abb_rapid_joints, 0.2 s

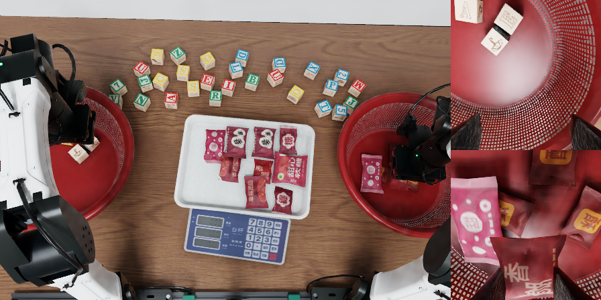R joints -22 100 69 -60 -1 -17, 281 -369 82, 0 1 -100, -12 -99 -1, 33. L joints 16 104 98 -84 0 16, 321 343 185, 0 0 -100, 0 -100 0, 63. Camera 27 70 913, 35 -4 -94, -1 -100 4
T_ROB_R: MoveAbsJ [-22.3,100.5,69.2,-59.6,-0.7,-16.8], vmax, fine, tool0;
T_ROB_R: g_MoveTo 33.0;
T_ROB_L: MoveAbsJ [15.5,104.4,98.5,-84.4,0.2,16.1], vmax, fine, tool0;
T_ROB_L: g_MoveTo 62.8;

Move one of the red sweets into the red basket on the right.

T_ROB_R: MoveAbsJ [-23.2,103.7,63.1,-51.1,-0.5,-18.4], vmax, fine, tool0;
T_ROB_R: g_MoveTo 26.4;
T_ROB_L: g_MoveTo 62.1;
